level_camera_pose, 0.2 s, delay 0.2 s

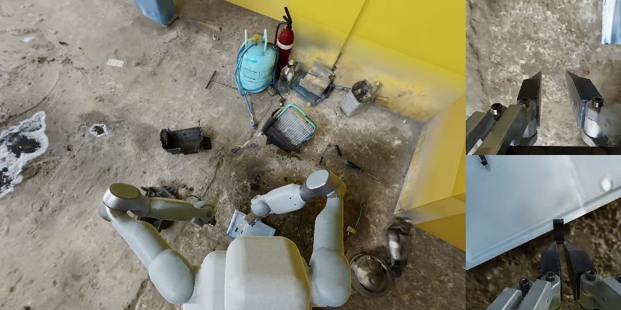R 122 1474 252, 1 100 0, -64 0 77, 8. L -140 1375 207, -1 100 0, 89 1 -45, 23. Camera 1548, -1 92 40, 100 1 0
R531869313501600500436500577008 L465844302499600500589501455023

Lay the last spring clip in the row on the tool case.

R524869301500600500425500566001
